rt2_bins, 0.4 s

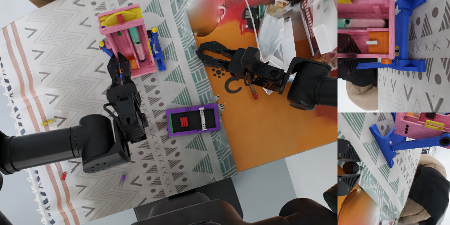R 433 -237 38, 64 60 -48, 69 -72 0, 24. L 466 36 139, 88 -5 -48, 5 100 0, 7. Camera 271 -55 808, -1 -1 -100, -31 -95 1

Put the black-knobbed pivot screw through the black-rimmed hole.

0 129 127 135 128 128 128 255 128 128 128 128 128 128 255
